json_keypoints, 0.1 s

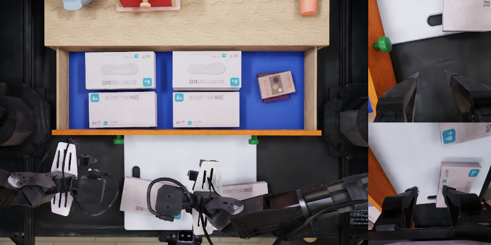R -150 -11 103, 4 36 -93, -99 13 1, 34. L -119 230 87, -3 -33 -94, -99 11 -1, 34. Camera 1 -3 755, -1 1 -100, 0 -100 -1
{"right": {"points": [-154.0, -54.3, 215.2, -122.9, -14.2, 103.2, -176.7, -7.2, 103.8]}, "left": {"points": [-115.9, 269.6, 200.7, -146.3, 233.4, 87.1, -92.2, 227.1, 87.7]}}

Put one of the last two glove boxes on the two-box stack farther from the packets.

{"right": {"points": [-183.8, -65.7, 189.6, -150.9, -28.9, 76.9, -204.5, -20.9, 76.9]}, "left": {"points": [-142.2, 261.3, 191.0, -174.0, 223.9, 78.3, -120.5, 216.3, 78.6]}}
